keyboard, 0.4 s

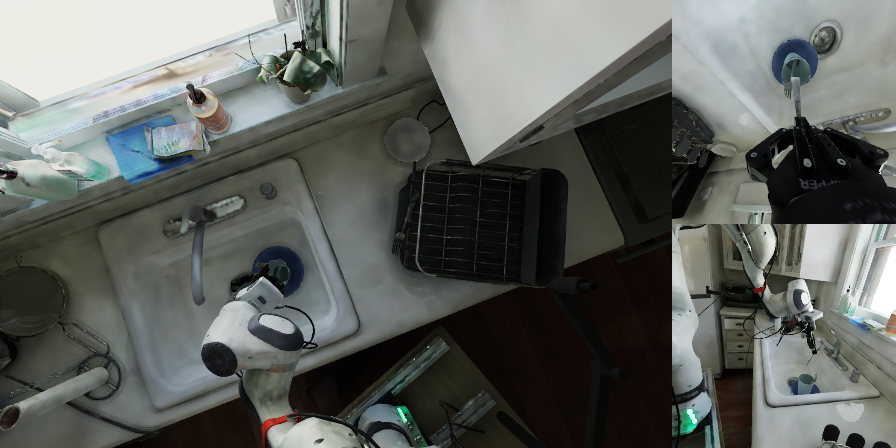R -179 1007 -13, 7 91 41, -100 5 6, 8. Camera 1151, 0 99 11, 100 0 0

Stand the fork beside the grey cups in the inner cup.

> f34 w2 i7 e10 x8
